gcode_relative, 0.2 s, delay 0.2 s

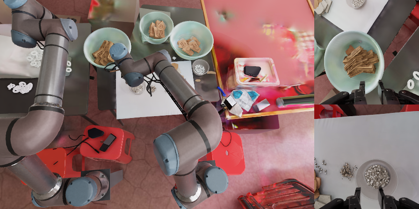R 569 41 140, 2 -19 -98, -2 98 -19, 32. L 751 356 311, 20 -25 -95, -55 77 -32, 25. Camera 108 -6 1108, 29 -6 -95, -8 -100 4

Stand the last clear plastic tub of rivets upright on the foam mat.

T1 G91 G1 X0.9 Y-7.3 Z5.2 A0.5 B-0.3 C-0.7 S32.3
